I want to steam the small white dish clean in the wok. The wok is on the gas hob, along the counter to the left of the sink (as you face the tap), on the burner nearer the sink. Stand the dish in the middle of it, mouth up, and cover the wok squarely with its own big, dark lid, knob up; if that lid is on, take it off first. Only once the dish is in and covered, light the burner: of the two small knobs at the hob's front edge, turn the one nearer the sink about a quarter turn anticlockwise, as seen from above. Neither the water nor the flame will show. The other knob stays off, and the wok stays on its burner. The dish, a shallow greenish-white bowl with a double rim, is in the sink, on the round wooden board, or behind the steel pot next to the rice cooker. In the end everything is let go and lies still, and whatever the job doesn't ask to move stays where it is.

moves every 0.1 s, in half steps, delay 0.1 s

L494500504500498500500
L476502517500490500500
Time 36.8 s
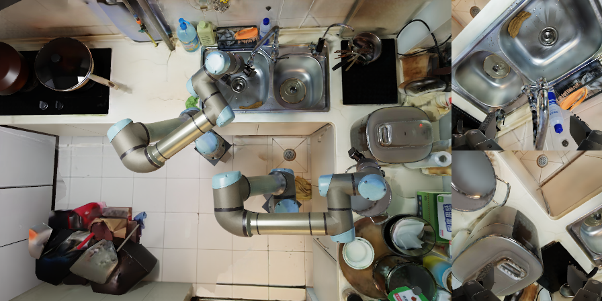C583 R618782269532588536424501565088 L496784373530589535423500564087

L448504537497478501500
L419506556497464501500
L391508567495454502500
L363508568495446502500
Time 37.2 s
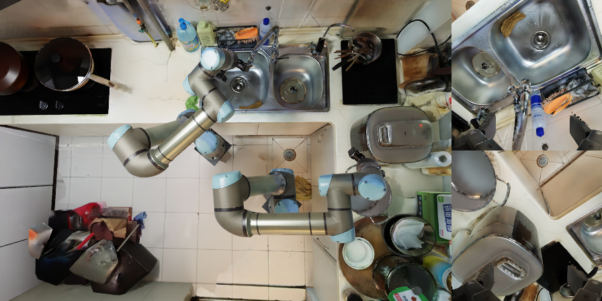C583 R618782269532588536424501565088 L486785379524589538415501552087

L337510567495440502500
L316512556495436502500
L297514544495430502500
L286512526493428501500
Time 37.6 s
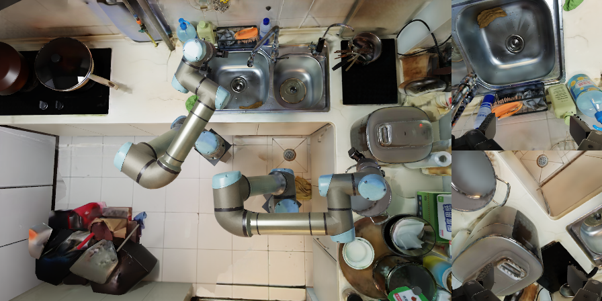C583 R618782269532588536424501565088 L456787391508591541401501516087

L283514506494426499500
L282514485494428499500
L291514466494430499500
L306512450494436499500
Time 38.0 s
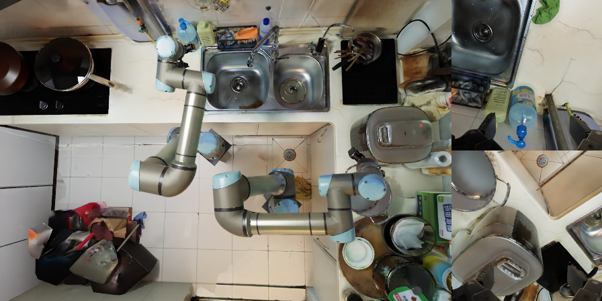C583 R618782269532588536424501565088 L416790391490592537404501471087

L325512438495440497500
L350512434496448498500
L379510438496456498500
L413508450498468499500
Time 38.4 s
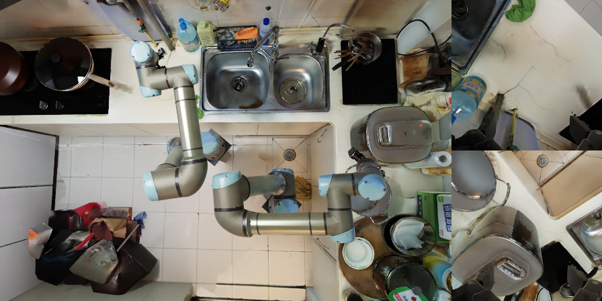C583 R618782269532588536424501565088 L388792382480594529419500441087

L447504467498480499500
L478500487500492500500
L493500496
hold
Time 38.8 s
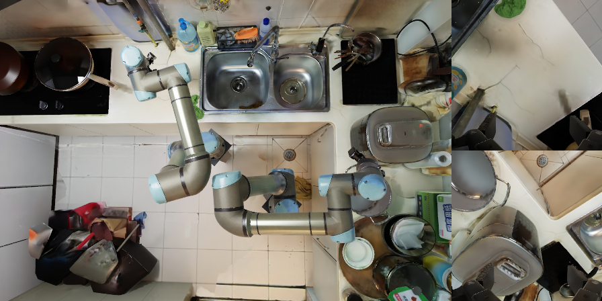C583 R618782269532588536424501565088 L377793375476594524429500430087

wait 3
L495496506
L477488524
L449476548502496501500
L416466574504494502500
L385464592504492504500
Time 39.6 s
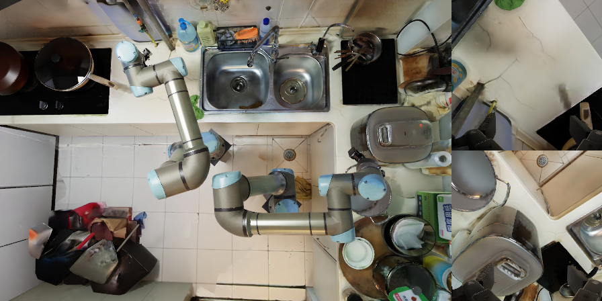C583 R618782269532588536424501565088 L371790380475594525430500429087

L353470603506492505500
L321482610506490505500
L289498605505488507500
L263516595505488507500
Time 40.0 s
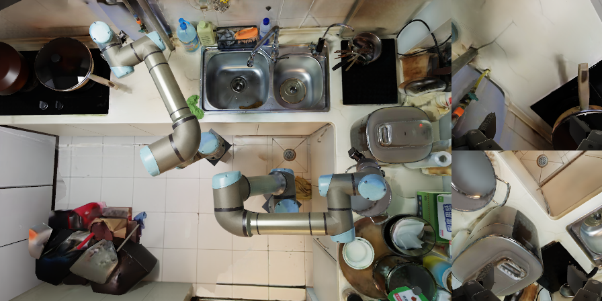C583 R618782269532588536424501565088 L343785399471592527434501425087

L243538573504488509500
L232560550504490509500
L232580523504490511500
L242594497502490510500
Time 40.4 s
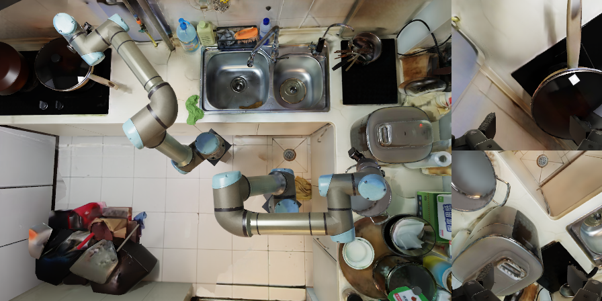C583 R618782269532588536424501565088 L296792412463589527440500420087

L263600474503490508500
L294598460501490507500
L331588454501492507500
L375572460499494506500
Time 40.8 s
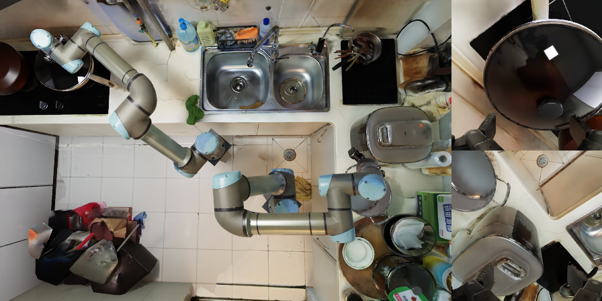C583 R618782269532588536424501565088 L258807408458587526444498417087

L423548471
L468522488
L493506496
hold
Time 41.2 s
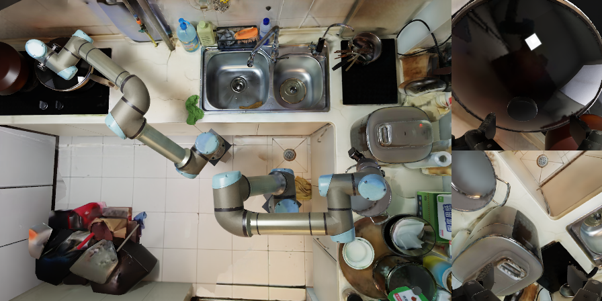C583 R618782269532588536424501565088 L241817403455585525447496416087

hold
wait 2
L499508506500500500485
L498512513500500500485
L496516518500500500486
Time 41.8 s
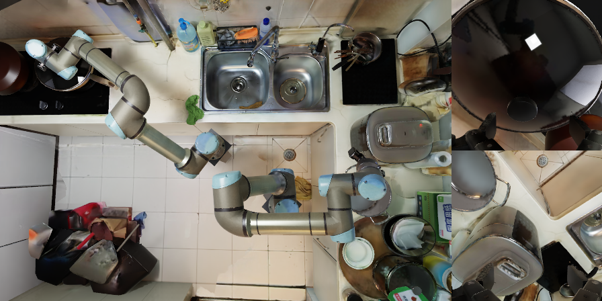C583 R618782269532588536424501565088 L241817403455586525446496416079

L494516521
L493520519
L493522519
L491522513
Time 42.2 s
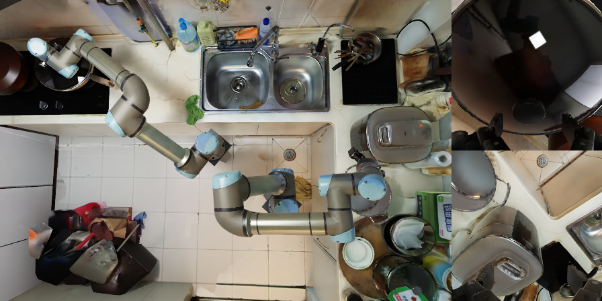C583 R618782269532588536424501565088 L240820406455586525446496416072

L488522512
L487522507
L487522507
L487522507
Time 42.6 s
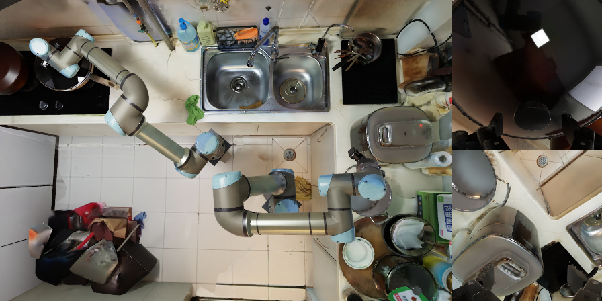C583 R618782269532588536424501565088 L238824408455586525446496416072

L486522506
L488520505
L491516504
L494512504
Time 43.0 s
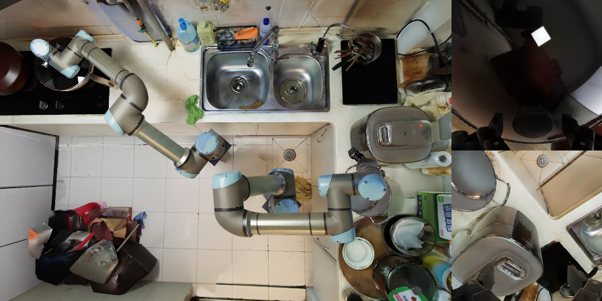C583 R618782269532588536424501565088 L236828409455586525446496416072

L494510504
L495506502
L497502501
L498500499500498500460
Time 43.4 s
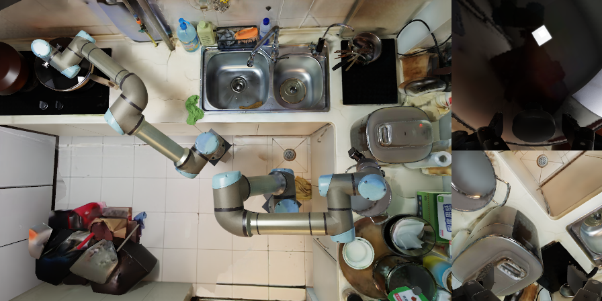C583 R618782269532588536424501565088 L236830410455586525446496416072

L500502500501498498460
L500500500500498500460
L499500502500500500460
L498502499500500500460
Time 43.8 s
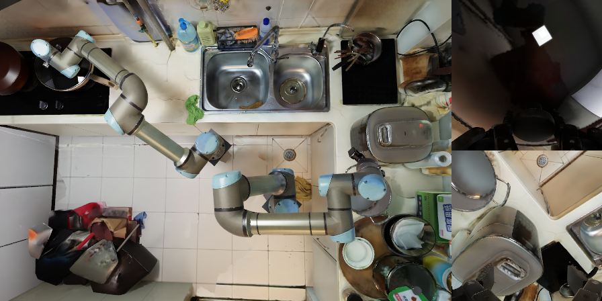C583 R618782269532588536424501565088 L236829410455586525447497415048

L500502500500500500460
L500502500500500500460
hold
hold
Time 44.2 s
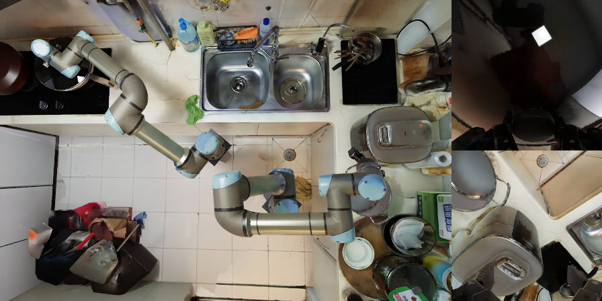C583 R618782269532588536424501565088 L235830410454585525447497415048

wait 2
L502488496
L504474493
L510452480
L514430471
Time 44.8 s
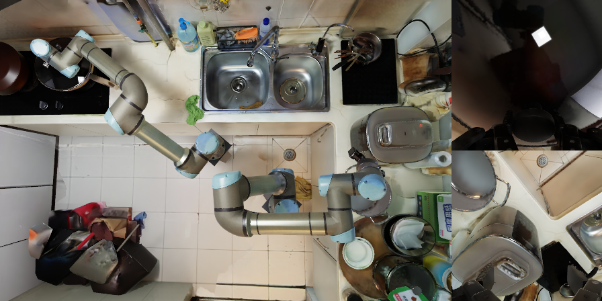C583 R618782269532588536424501565088 L236829409455586524447496415048

L525416450
L531416437
L536418427
L538422427
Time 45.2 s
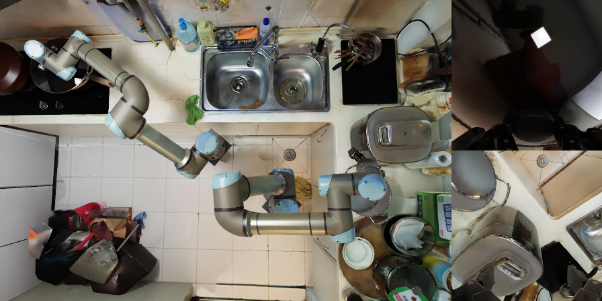C583 R618782269532588536424501565088 L241816400455586524447496415048

L534434436
L527444446
L514466471
L506480487
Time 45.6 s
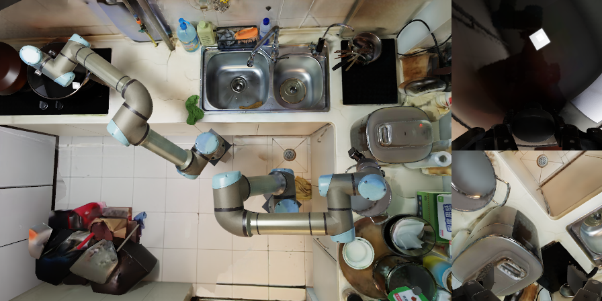C583 R618782269532588536424501565088 L246806389455586524447496415048

L500490500
L500490500
L500490500
L500490500
L500492500
L500494500
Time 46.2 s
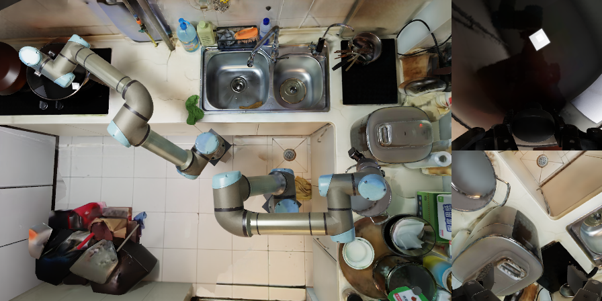C583 R618782269532588536424501565088 L247805388455586524447496415048

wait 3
L508498506
L531494518
L569490536501502498490
L609488550502502496490
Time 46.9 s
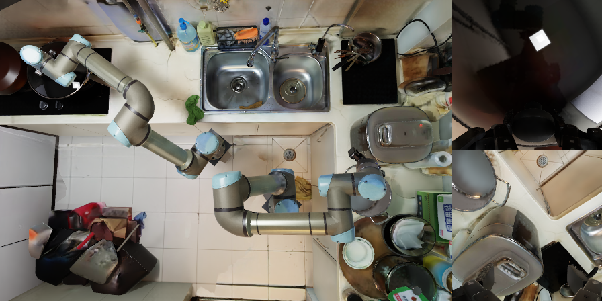C583 R618782269532588536424501565088 L250804390455586525447497415048

L643488558500502496490
L673492557500502496490
L697496549500502496490
L715506535500502496490
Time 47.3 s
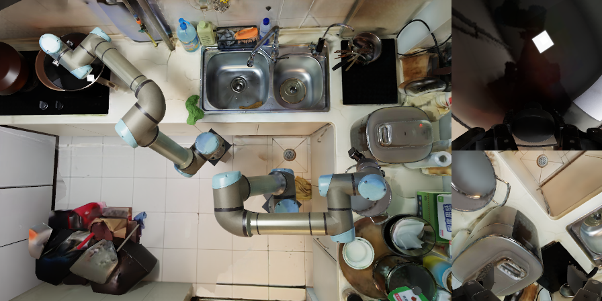C583 R618782269532588536424501565088 L277802400458587526446498416048

L725514515498502495490
L725528496
L720538475
L706550459501502498490
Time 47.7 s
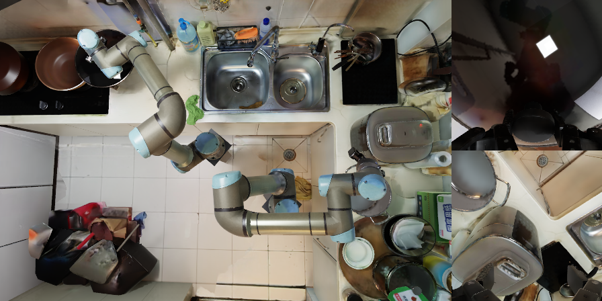C583 R618782269532588536424501565088 L317805402460588526445499417048

L687558443
L664566434499504497490
L639568431
L613566435
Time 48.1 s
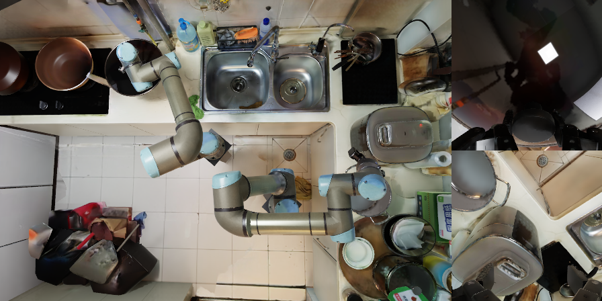C583 R618782269532588536424501565088 L351815392462589526443500418048

L587560443502502501490
L562548457
L536530473
L514514489
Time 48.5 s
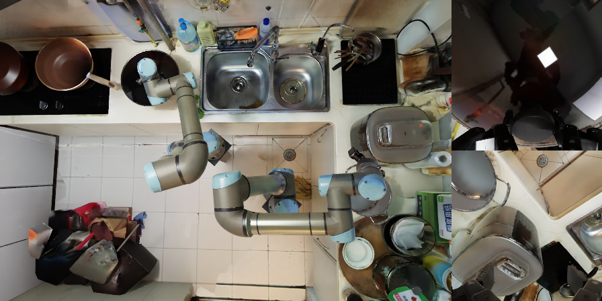C583 R618782269532588536424501565088 L366825382462588528442501418048

L502504496
hold
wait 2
L498512504
L494538513
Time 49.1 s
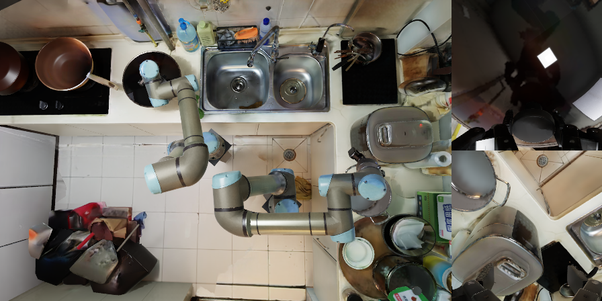C583 R618782269532588536424501565088 L367826381462588528442501418048

L488574525
L483608530
L483630525
L484640514
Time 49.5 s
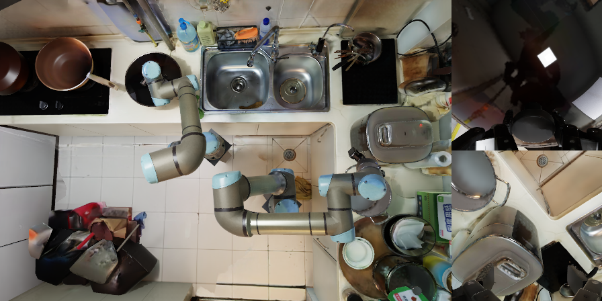C583 R618782269532588536424501565088 L365837385462588528442501418048

L487636503
L490620493
L495594488
L498560490
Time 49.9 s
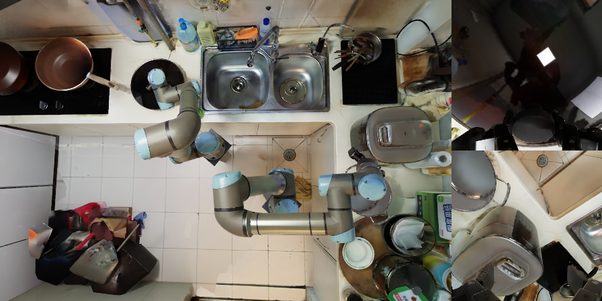C583 R618782269532588536424501565088 L363863386462588528442501418048

L500528496
L501508498
hold
hold
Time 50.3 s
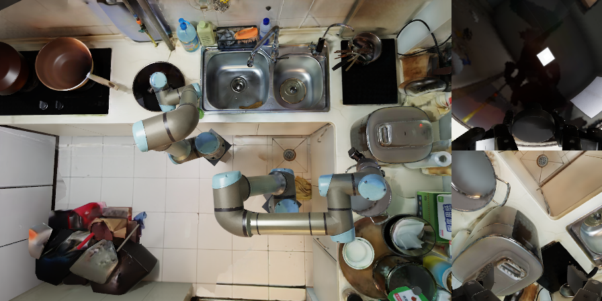C583 R618782269532588536424501565088 L362868385462588528442500418048

hold
L500504500
L500506500
L500506500
L500506500
L500506500
L500508500
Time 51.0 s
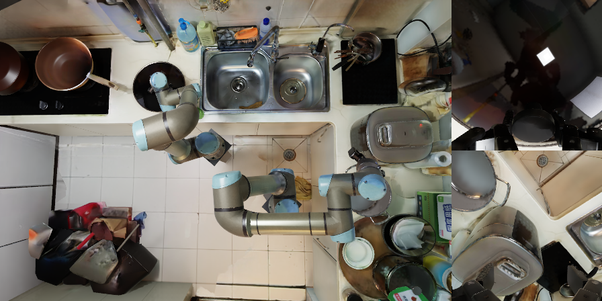C583 R618782269532588536424501565088 L362869385462588528442500418048

L500506500
L500506500
L500504500
L500506500
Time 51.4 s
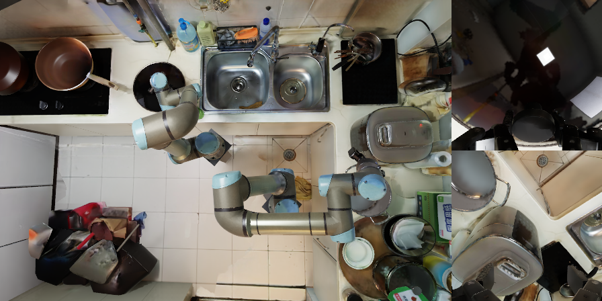C583 R618782269532588536424501565088 L362870385462588528442500418048

L500506500
L500508500
L500506500
L500508500
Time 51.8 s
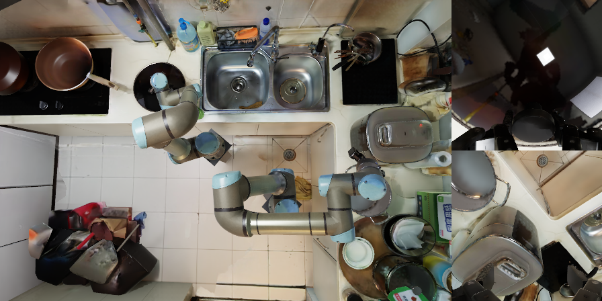C583 R618782269532588536424501565088 L362871385462588528442500418048

L500506500
L500506500
L500504500
L500506500
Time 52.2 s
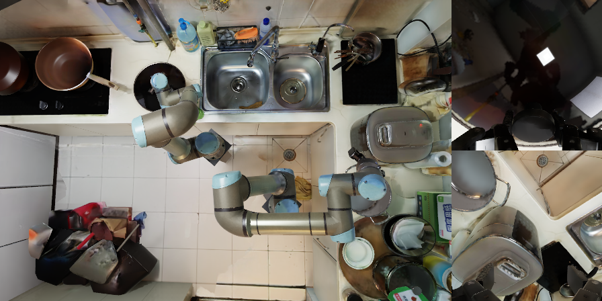C583 R618782269532588536424501565088 L362872385462588528442500418048

L500508500
L500508500
L500508500
L500506500
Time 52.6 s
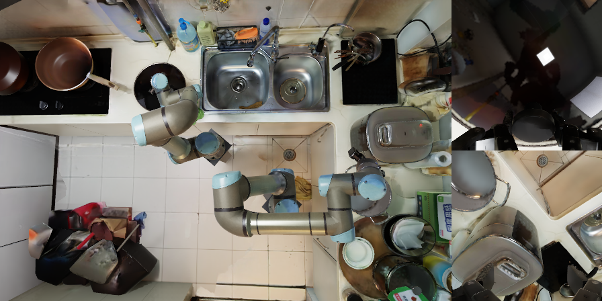C583 R618782269532588536424501565088 L362873385462588528442501418048

L501508498
L501506498
L501508498
L500500500
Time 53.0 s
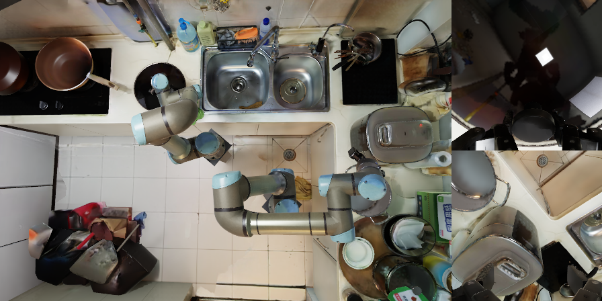C583 R618782269532588536424501565088 L362873385462588528442501418048

hold
L501498498
hold
hold
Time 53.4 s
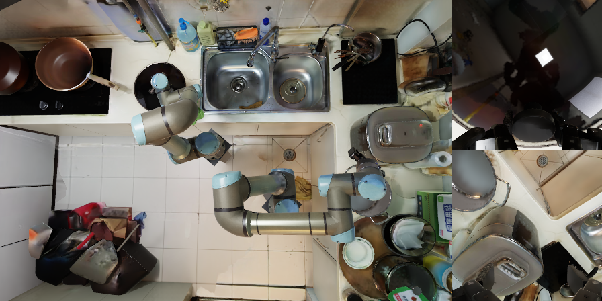C583 R618782269532588536424501565088 L362873385462588527442500418048

L499498502502500501524
L499498502502500501524
L499498502502500501524
L501502498500500500516
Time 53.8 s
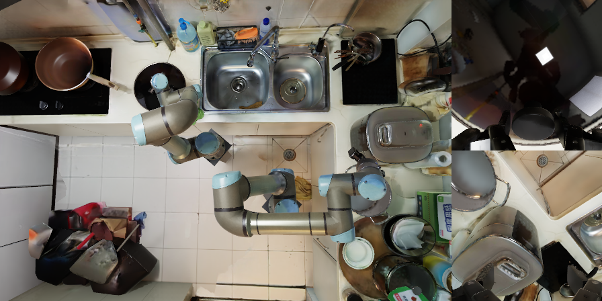C583 R618782269532588536424501565088 L362872386461588528442501418061

L501502498500500500505
hold
hold
hold
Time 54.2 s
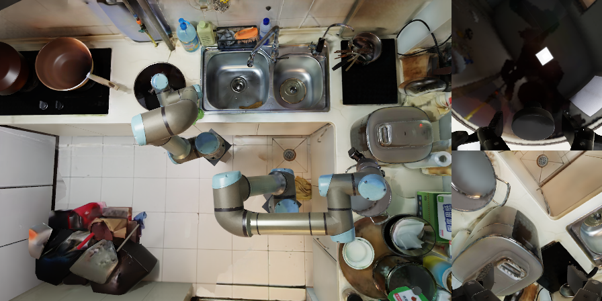C583 R618782269532588536424501565088 L362873385461588528442501418072

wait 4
L510480494
L518456487
L528424480
L529412477
L533396474
